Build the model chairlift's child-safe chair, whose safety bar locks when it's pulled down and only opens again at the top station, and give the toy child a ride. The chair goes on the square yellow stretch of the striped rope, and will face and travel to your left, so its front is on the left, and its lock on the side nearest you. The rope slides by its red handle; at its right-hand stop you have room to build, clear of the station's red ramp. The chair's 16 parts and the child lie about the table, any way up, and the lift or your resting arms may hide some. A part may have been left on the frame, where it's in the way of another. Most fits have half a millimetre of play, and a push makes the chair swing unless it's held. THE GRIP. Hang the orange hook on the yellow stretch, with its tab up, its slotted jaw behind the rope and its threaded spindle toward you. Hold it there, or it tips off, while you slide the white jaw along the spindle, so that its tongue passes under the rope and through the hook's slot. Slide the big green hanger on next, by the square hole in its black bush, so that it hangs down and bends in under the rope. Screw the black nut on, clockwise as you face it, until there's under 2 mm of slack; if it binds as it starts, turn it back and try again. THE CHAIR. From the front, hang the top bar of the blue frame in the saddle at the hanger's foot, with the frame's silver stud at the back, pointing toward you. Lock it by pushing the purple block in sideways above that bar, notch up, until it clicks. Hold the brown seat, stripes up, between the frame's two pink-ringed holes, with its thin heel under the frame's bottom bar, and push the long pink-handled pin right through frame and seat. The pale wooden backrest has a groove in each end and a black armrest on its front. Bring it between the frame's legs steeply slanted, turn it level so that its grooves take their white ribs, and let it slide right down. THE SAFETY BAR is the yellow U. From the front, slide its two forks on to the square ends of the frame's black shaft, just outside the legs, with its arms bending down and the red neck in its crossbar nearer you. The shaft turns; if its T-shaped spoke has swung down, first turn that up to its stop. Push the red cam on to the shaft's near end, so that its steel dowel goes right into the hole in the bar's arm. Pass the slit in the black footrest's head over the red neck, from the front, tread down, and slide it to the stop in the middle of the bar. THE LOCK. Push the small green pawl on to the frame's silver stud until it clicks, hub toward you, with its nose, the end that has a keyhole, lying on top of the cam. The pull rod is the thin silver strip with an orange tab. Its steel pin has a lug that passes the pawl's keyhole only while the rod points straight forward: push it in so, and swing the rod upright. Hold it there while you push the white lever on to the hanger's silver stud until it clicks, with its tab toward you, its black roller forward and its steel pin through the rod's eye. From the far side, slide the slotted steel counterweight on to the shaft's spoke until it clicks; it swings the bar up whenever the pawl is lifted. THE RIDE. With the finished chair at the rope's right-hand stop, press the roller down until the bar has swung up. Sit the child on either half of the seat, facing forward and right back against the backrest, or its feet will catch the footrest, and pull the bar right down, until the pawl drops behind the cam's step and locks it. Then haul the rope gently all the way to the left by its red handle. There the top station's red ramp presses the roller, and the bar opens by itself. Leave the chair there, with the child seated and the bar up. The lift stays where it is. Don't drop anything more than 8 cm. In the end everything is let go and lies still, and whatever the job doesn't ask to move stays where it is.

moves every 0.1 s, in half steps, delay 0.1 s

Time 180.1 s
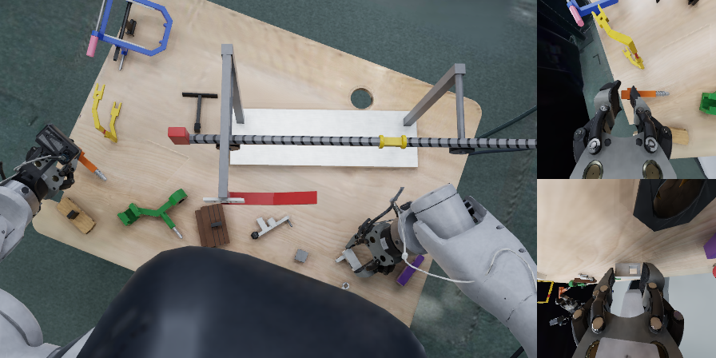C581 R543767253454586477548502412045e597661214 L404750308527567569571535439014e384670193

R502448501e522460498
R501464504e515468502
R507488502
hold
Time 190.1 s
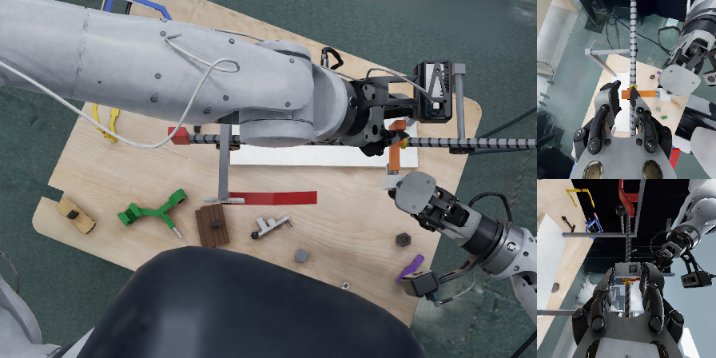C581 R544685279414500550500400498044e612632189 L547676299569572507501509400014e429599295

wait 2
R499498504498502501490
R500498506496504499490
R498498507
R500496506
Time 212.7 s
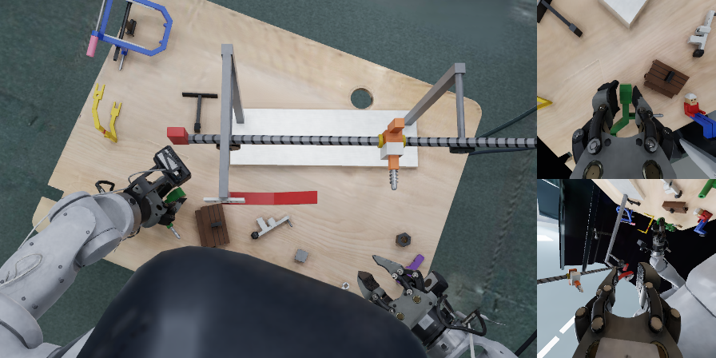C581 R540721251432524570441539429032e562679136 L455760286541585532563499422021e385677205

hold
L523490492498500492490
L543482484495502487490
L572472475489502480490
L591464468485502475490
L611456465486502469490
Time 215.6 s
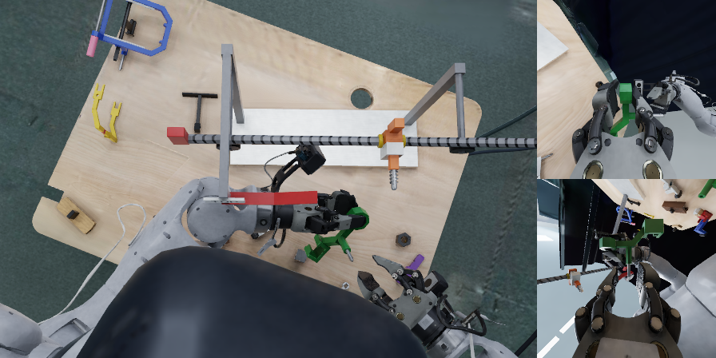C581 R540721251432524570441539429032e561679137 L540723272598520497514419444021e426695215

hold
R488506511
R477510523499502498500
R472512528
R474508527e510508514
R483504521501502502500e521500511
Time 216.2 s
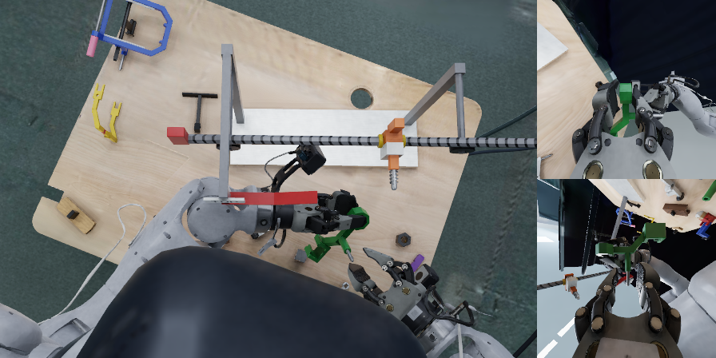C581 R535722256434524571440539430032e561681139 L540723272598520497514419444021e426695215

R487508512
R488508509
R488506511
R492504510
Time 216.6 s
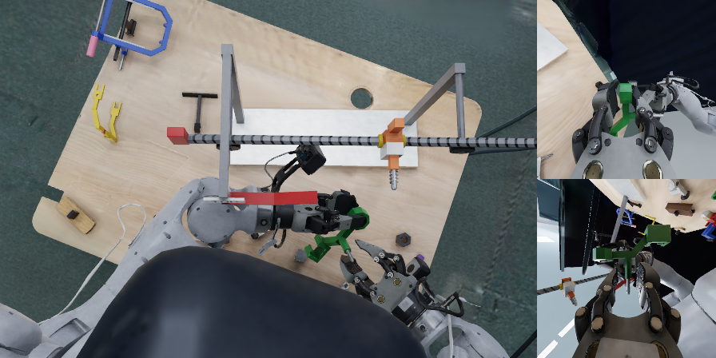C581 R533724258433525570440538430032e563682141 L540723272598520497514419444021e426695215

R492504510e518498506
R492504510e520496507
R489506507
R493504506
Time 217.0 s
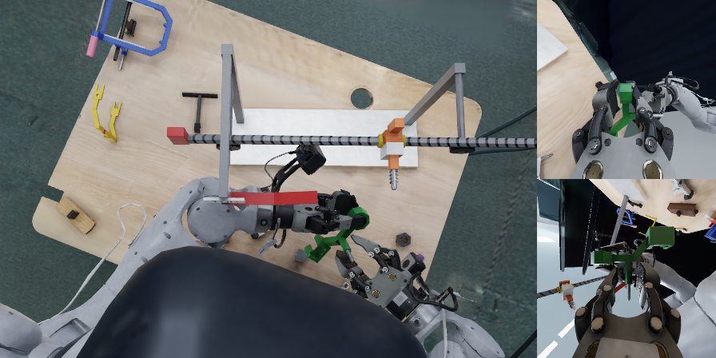C581 R531724260433525570440538430032e564682142 L540723272598520497514419444021e426695215

R497502505500500500469
R501502502500500500468
R500502500500500500481
R502502499500500500489
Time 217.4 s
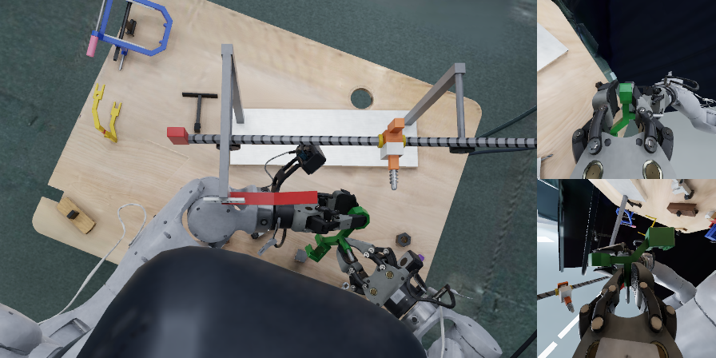C581 R530724261433524570440538430012e565683143 L540723272598519497514419444021e426695215

R502500501500502500489
R502500501499502498489
hold
hold
hold
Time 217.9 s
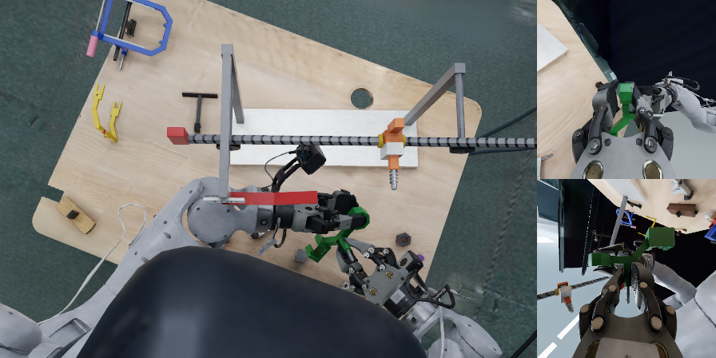C581 R530724261433525570440538430012e564683142 L540723272598519497514419444021e426695215

hold
L500500500500500500514
L500500500500500500514
L500500500500500500512
hold
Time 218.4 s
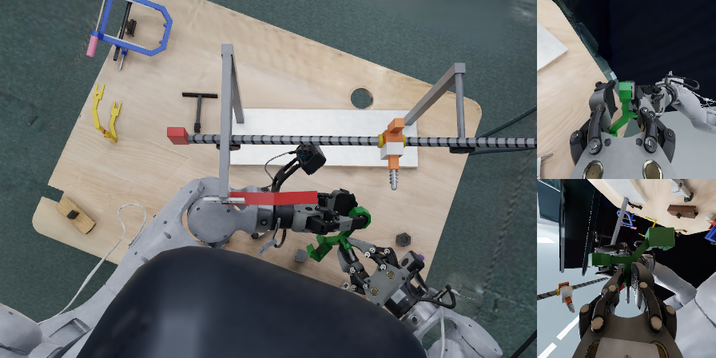C581 R531725261434525571440539430012e564683142 L540723272598520497514419444033e426695215

hold
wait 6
L478496502
L457492501
L429506498506500507500
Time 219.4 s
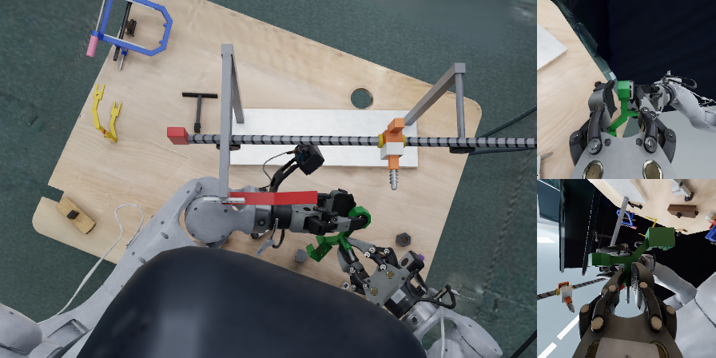C581 R531724261434525571440539430012e565682142 L537722272598519496514418444033e423694214

L417518493511502512500
R504486499513498493490e522488496 L406550481518504522500
R510472497525496483490e529480492 L400574473527506530500
R514458490540492471490 L389580478523504533500
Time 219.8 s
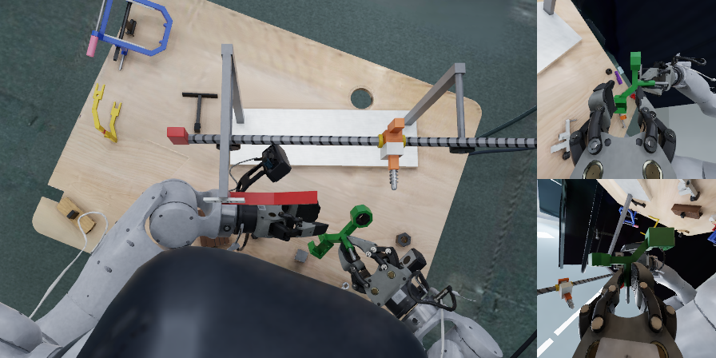C581 R532722261435522572443548434012e567681141 L519731268594533497522429433033e411691210

R520444491552490463490 L383574489521502534500
R524434490559490458490 L379550521520492528500
R526430489562490453490 L378528547518486522500
R525430491562490453490 L381504568516488514500
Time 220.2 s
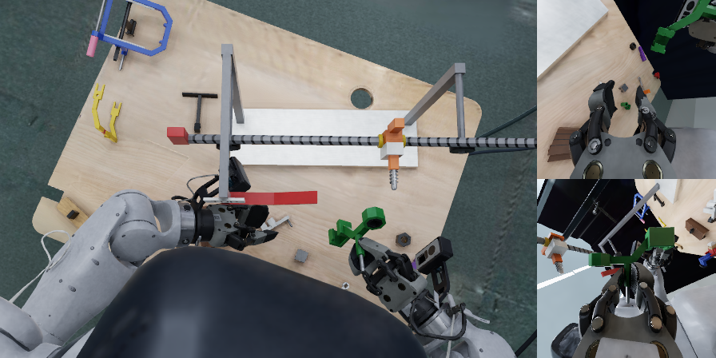C581 R536708260435509575467585460012e571676139 L496741272586550506537445425033e399686206

R526430497561492455490e503494497 L388488579517492508500e457482509
R523438517550494460490e503508510 L384476578517492502500e455476510
R521444534542496464490 L379474567516490500500
R514458544527498476490 L375470560515490502500
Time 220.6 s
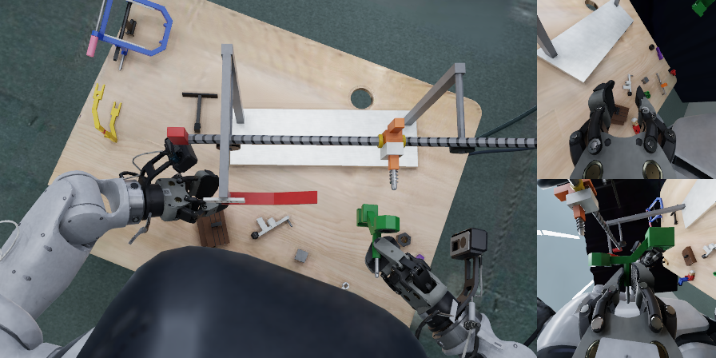C581 R540696262432501573496600494012e573676140 L474736286585549517542454422033e389680206

R508476546513500488490 L376464557515490502500
R503492528 L397444566517492502500e437454521
R503498512 L418430575519492503500e438454531
L467418587519498503500
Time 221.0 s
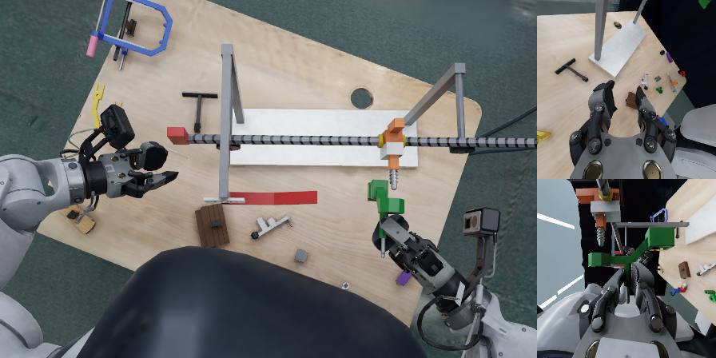C581 R541693268432500573501600501012e575679144 L454726299584547528547464419033e380674210

L506416595519498503500
L525408605521500503500
L525406605519502501500
L521402602519504503500
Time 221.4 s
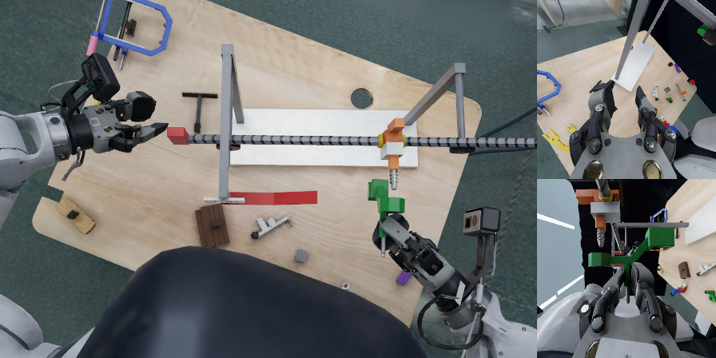C581 R541693268432500573501600500012e575679145 L457709318583545534548474416033e376672223

L516402599521504503500
L510398593521504503500
L505394590521506503500
L523386564521512501500
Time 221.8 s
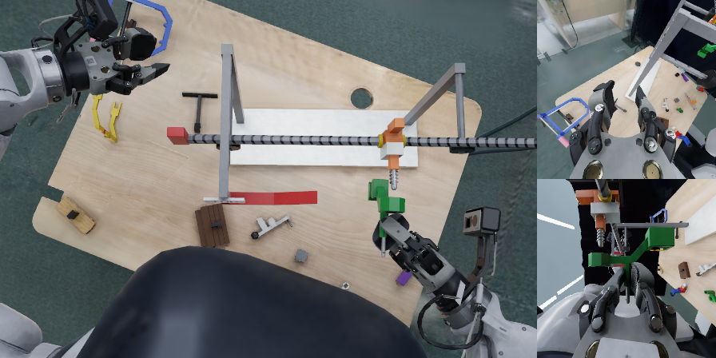C581 R541693268432500573501600500012e575679145 L459689337584541537545487412033e375671240

L543382538522516498500
L576398507522514496500
L598412487519510495500
L614430462517514493500
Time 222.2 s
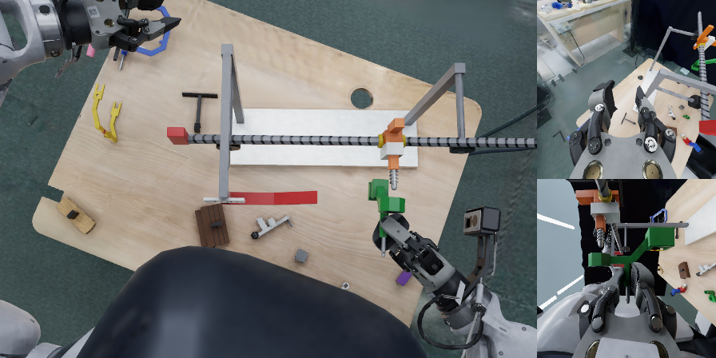C581 R541693268432500573501600500012e575679145 L472669340587534535538498407033e377669252

L615440449516518492500
L619462440509524494500
L619478434501526498500
L619492432501522502500
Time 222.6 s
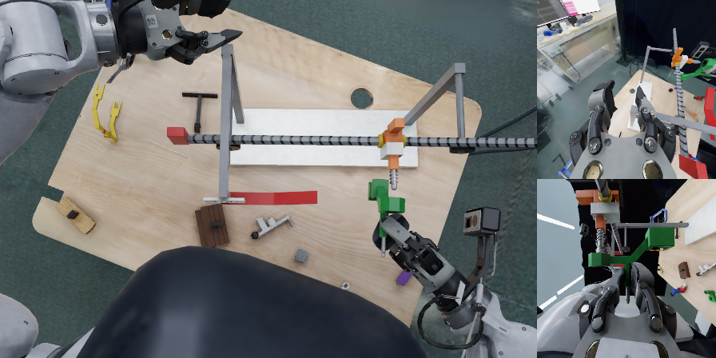C581 R541693268432500573501600500012e575679145 L495661329593529523524502403033e386673260

L618498428501520504500
L619502425504518507500
L618504428504516509500
L615508426505516511500
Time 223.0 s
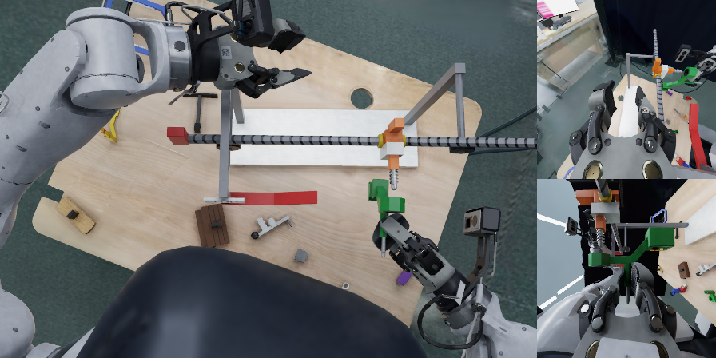C581 R541693268432500573501600500012e575679145 L519663315593534513512505401033e400677268

L609514428504516514500e596516528
L589526437496514518500e587510525
L571534446491512519500
L547534465492508519500
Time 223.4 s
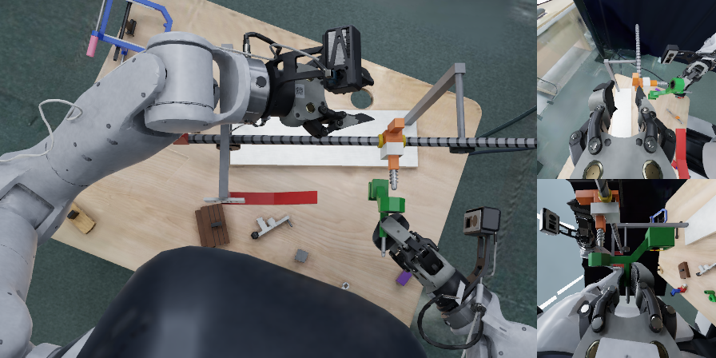C581 R541693268432500573501600500012e575679145 L537668302589545503502504400033e415679273

L533530475493506514500
L515516488496502507500
L505504497
hold
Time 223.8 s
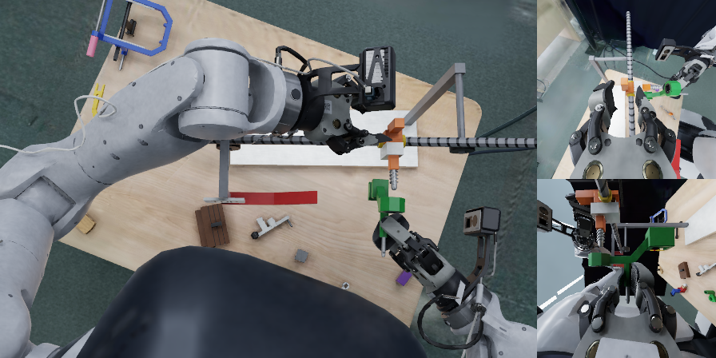C581 R541693268432500573501600500012e575679145 L541672299586551500499501400033e421678275

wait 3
L506504500
L515508500502502499500
L519510501
L519510501
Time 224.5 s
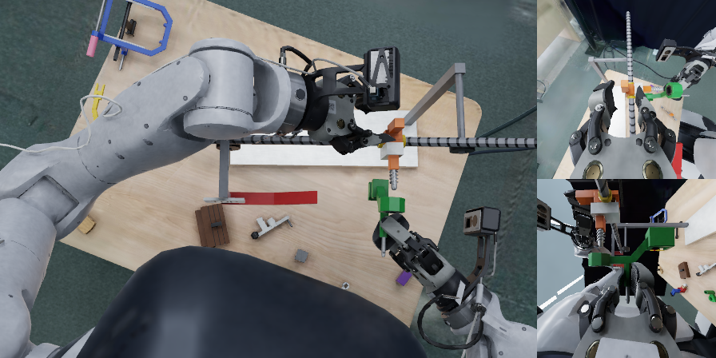C581 R541693268432500573501600500012e575679145 L543673299586551499499501400033e422678275

L510506499
L510506499
L511506501
L512508499
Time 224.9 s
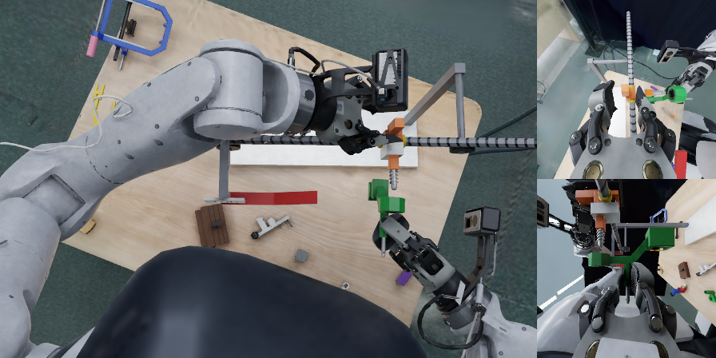C581 R541693268432500573501600500012e575679145 L546674299586551499499501400033e424678275

L512508499
L512508499
L510506499
L506504500501500502466
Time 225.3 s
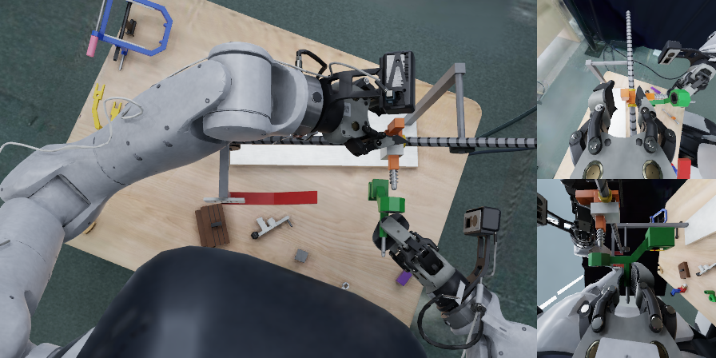C581 R541693268432500573501600500012e575679145 L548676299586551499499501400033e426679275

L502502501502500501466
L500500500502500499478
L499500498500500500486
L499500498500500500486
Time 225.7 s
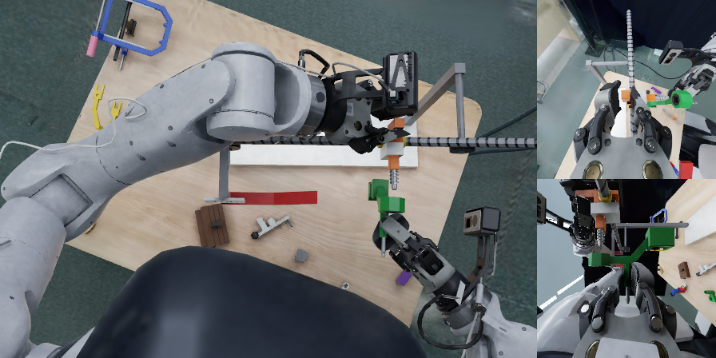C581 R541693268432500573501600500012e575679145 L548676299586551500499502400015e426678275

L499500498500500500486
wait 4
R503500503500496500490
R506502509502494499490
R506502509504494499490
R504502509504494501490
R507502511504494501490
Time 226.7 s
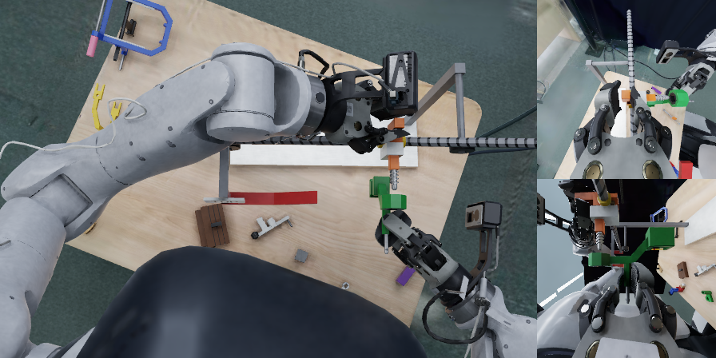C581 R542694269429500571501600502012e576680148 L548676299586551500499502400015e426679275

R507502511504494499490
R503500505
hold
hold
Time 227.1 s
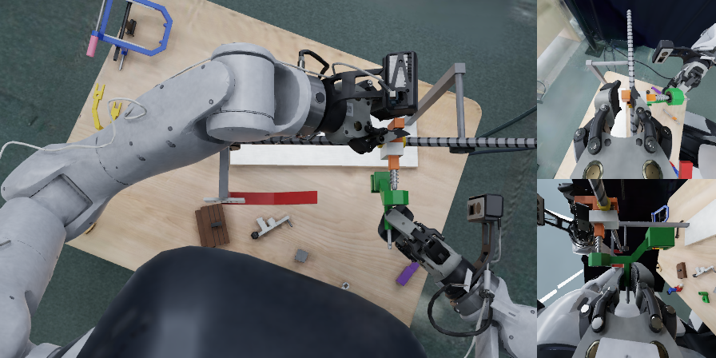C581 R543695271427499569501600503012e577681151 L548676299586551500499502400015e426679275

hold
R499498502
R500498506
R500498508
R501500510
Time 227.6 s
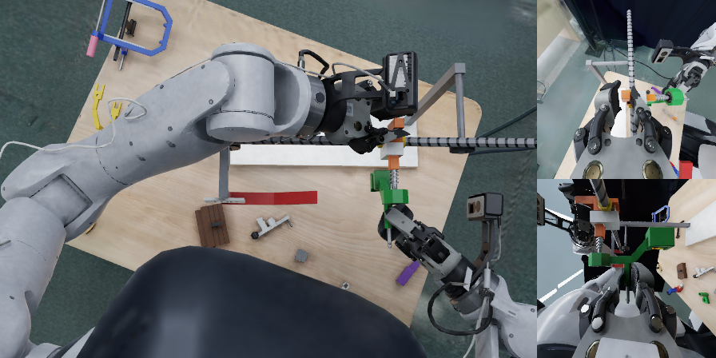C581 R543694271427499569502600504012e578681152 L548676299586551500499502400015e426679275

R499500511
R499500511
R499500511
R501500510
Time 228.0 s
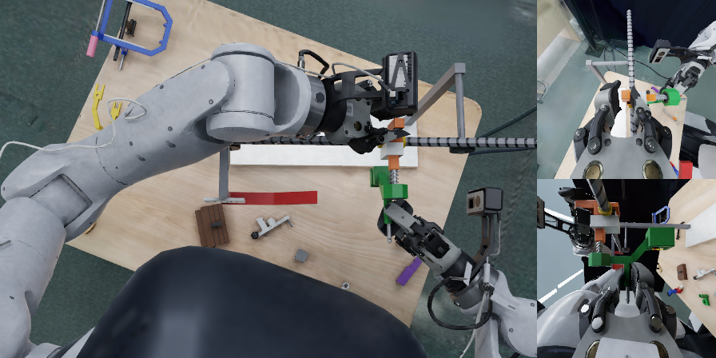C581 R543694273427499568501600504012e578682153 L548676299586551500499502400015e426679275

R501500512
R499500513
R499500513
R499500513
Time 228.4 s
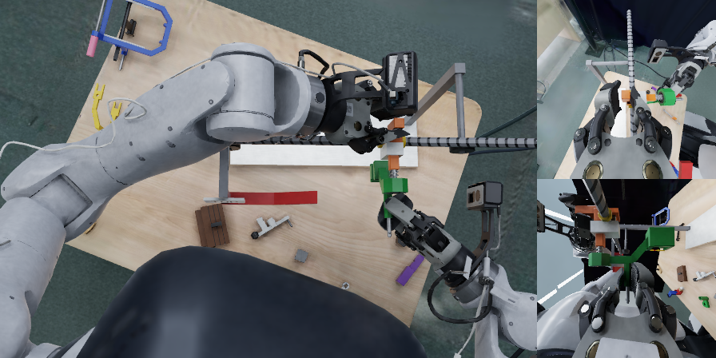C581 R543694275427499568501600504012e578683155 L548676299586551500499502400015e426679275

R500500508
hold
hold
hold
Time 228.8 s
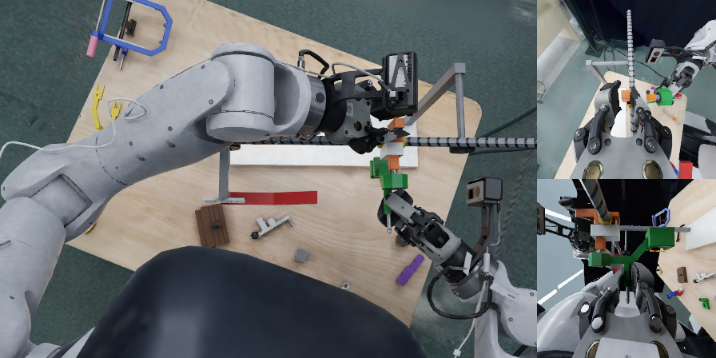C581 R543694276427499569501600504012e578684156 L548676299586551500499502400015e426679275

R501500504
R502500506
R500500506
R500500506
R499500504
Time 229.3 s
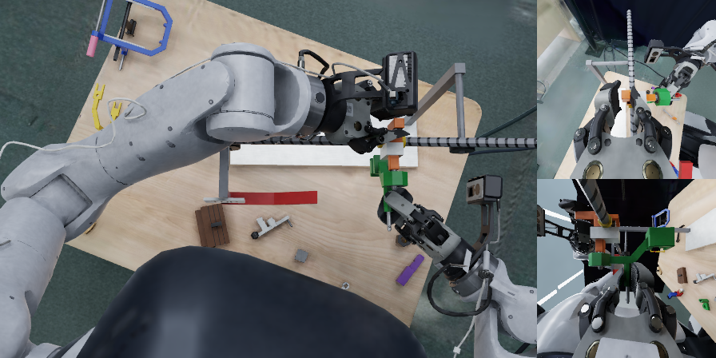C581 R543694278427499569501600503012e578684157 L548676299586551500499502400015e426679275

R501500504
R501500504
R500500506
R500500506
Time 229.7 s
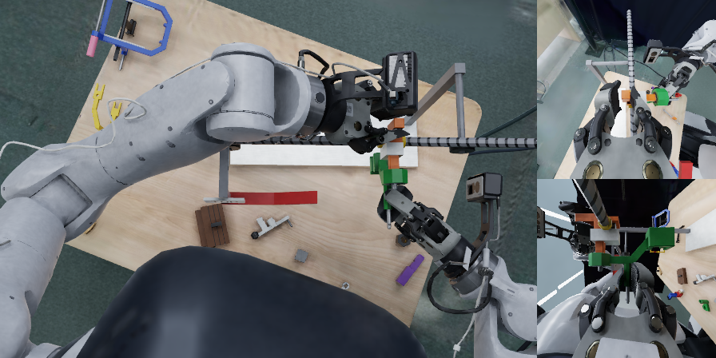C581 R543694278427499569501600503012e578684158 L548676299586551500499502400015e426679275

R500500506
R500500506
R500500506
hold
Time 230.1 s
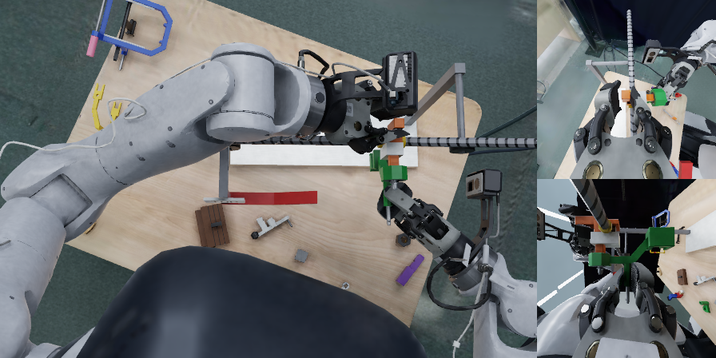C581 R543694280427499569501600503012e578685159 L548676299586551500499502400015e426679275

hold
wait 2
R502500506
R501500512
R501500512
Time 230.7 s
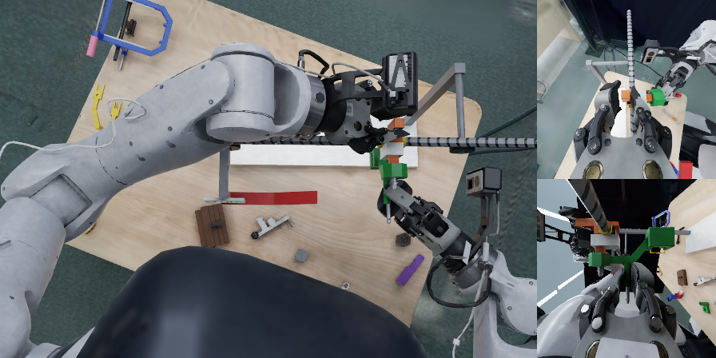C581 R543694281427499569501600503012e578685160 L548676299586551500499502400015e426679275

R501500512
R502500514499502498490
R502500514
R500500508
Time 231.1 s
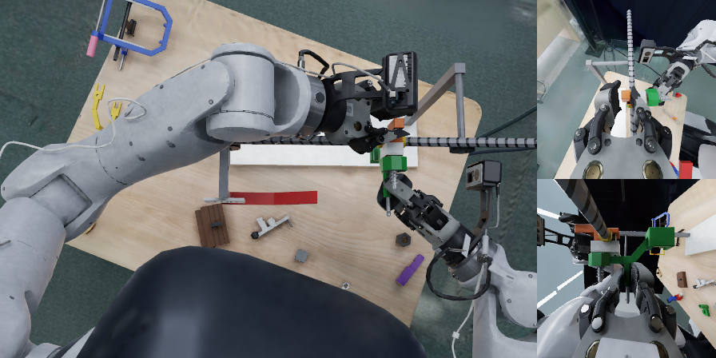C581 R543694283428499569502600503012e578686162 L548676299586551500499502400015e426679275

hold
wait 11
R502500501500500500514
R502500501500500500514
R502500501500500500511
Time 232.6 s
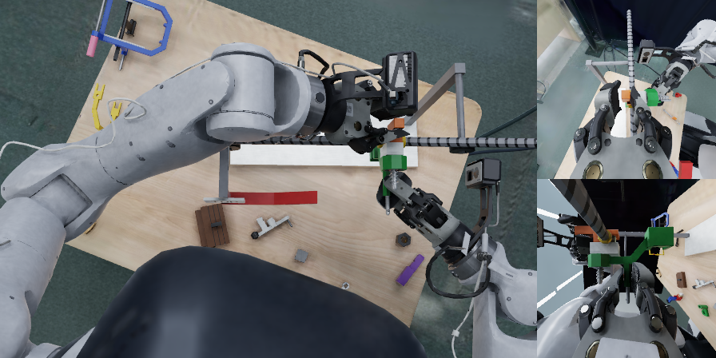C581 R543694283427499569502600503023e578686162 L548676299586551500499502400015e426679275

hold
hold
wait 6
R515500486
R532502471
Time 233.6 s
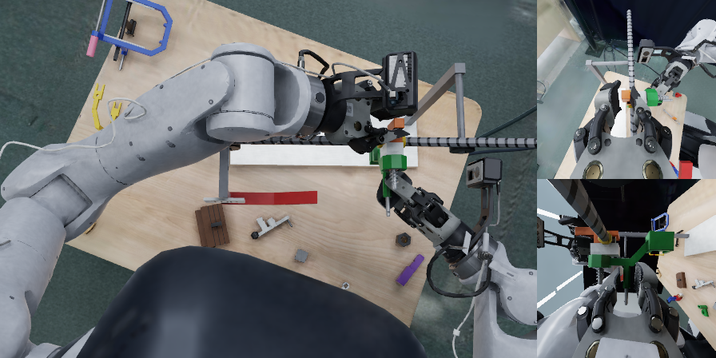C581 R544694283427499568502600503024e580685162 L548676299586551500499502400015e426679275

R543528460499494480500
R543554458496486462500
R540576463495478441500
R535590468494472431500
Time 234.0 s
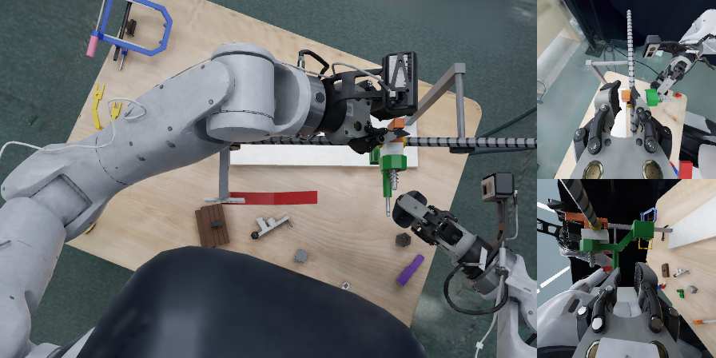C581 R551704275423519561526597502024e585680160 L548676299586551500499502400015e426679275

R528592472493470427506
R524592473493470427506
R523586475496464429508
R521586478494462429505
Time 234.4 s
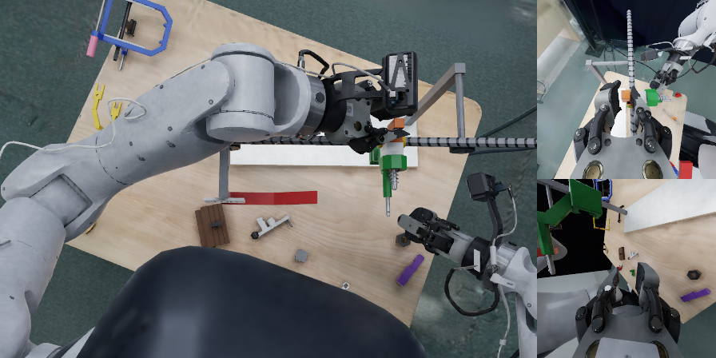C581 R557724268433561542570571509031e593674165 L548676299586551500499502400015e426679275

R520580482495460433508
R519576485496456437506
R520572489496450439508
R517570493494446444506
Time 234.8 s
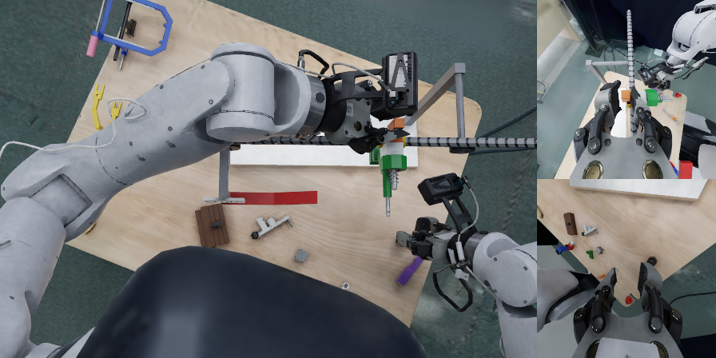C581 R563741264460589521589532532040e595674174 L548676299586551500499502400015e426679275

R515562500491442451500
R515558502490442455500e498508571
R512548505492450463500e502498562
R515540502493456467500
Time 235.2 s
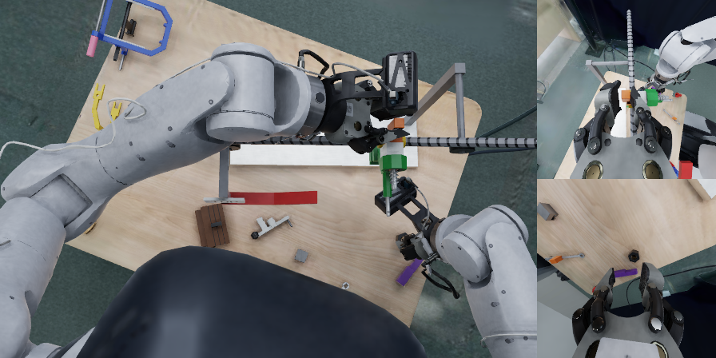C581 R567754263487599504576507564044e594677185 L548676299586551500499502400015e426679275

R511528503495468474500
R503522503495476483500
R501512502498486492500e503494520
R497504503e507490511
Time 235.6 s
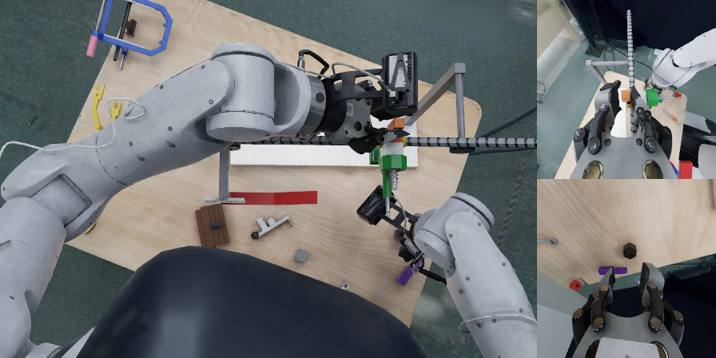C581 R568759263500600500564500577044e593677191 L548676299586551500499502400015e426679275

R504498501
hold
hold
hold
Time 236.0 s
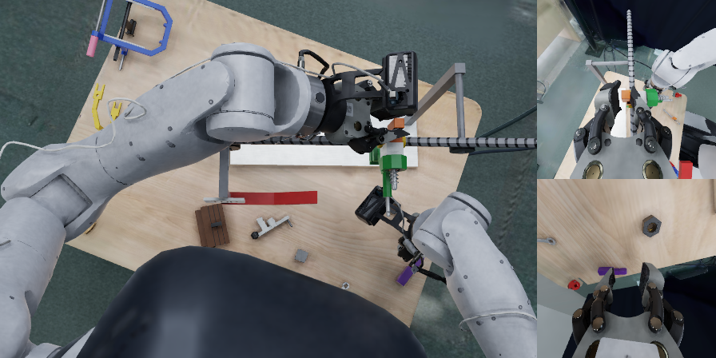C581 R569759263500600500564500577044e594676191 L548676299586551500499502400015e426679275

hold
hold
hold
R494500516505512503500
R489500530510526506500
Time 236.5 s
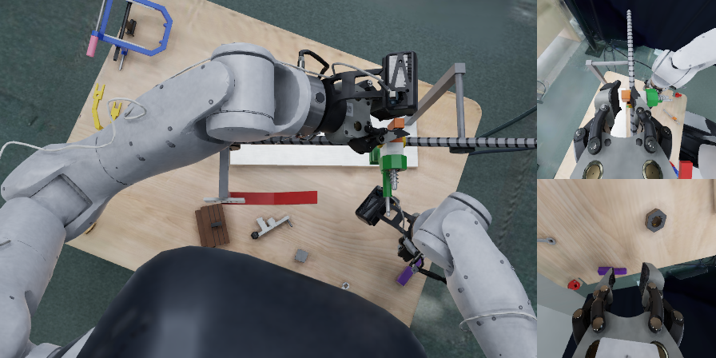C581 R569758264500600501566499575044e594677191 L548676299586551500499502400015e426679275

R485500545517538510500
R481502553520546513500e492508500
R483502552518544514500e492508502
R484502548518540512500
